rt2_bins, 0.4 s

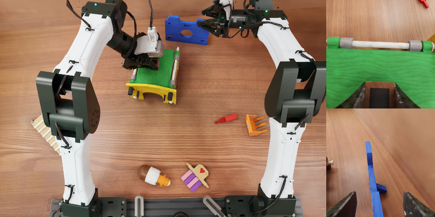R 587 -105 139, 34 88 -33, 94 -35 2, 48. L 429 57 131, -11 -66 -74, -99 17 0, 26. Camera 50 10 786, 33 3 -94, -1 -100 -4

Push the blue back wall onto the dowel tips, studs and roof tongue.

0 128 128 128 128 128 128 123 128 128 128 128 128 128 255
